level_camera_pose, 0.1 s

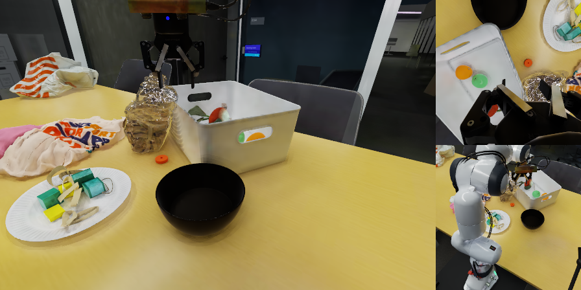R -99 119 534, 1 100 -1, -100 1 -3, 73. Camera 332, 0 47 88, 100 -1 0
R475530383501600499400501497073

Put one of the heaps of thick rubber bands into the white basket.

R456536371500600500401500487066
